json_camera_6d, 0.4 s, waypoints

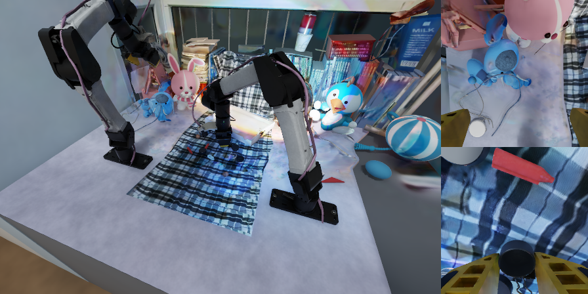R 12 -19 824, 2 78 62, -9 -62 78, 31. L -318 -355 814, 19 40 90, 92 24 -31, 91. Camera 532, -1 -77 -63
{"right": {"position": [0.012, -0.019, 0.824], "rotation": [-0.996, 0.073, -0.054, -0.087, -0.620, 0.780], "gripper": 0.031}, "left": {"position": [-0.318, -0.355, 0.814], "rotation": [0.340, -0.884, 0.321, 0.920, 0.242, -0.307], "gripper": 0.091}}

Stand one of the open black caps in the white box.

{"right": {"position": [0.040, -0.104, 0.820], "rotation": [-0.997, 0.061, -0.054, -0.080, -0.629, 0.773], "gripper": 0.020}, "left": {"position": [-0.218, -0.268, 0.803], "rotation": [0.680, -0.718, 0.145, 0.650, 0.499, -0.573], "gripper": 0.070}}
